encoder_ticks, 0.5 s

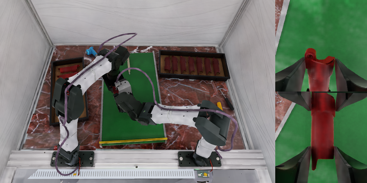R joints 65 96 60 2 32 20, 260 71 124, 77 41 -48, 47 -88 1, 35. L joints -32 114 102 -71 -12 -58, 337 110 116, 20 12 -97, 47 -88 -1, 41. Camera -182 6 952, 51 -1 -86, 0 -100 1
2793,3145,2731,2068,2417,2272,35,1688,3351,3208,1237,1911,1383,41

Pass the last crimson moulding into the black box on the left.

2801,3128,2719,2061,2423,2277,64,1688,3351,3208,1237,1911,1383,16
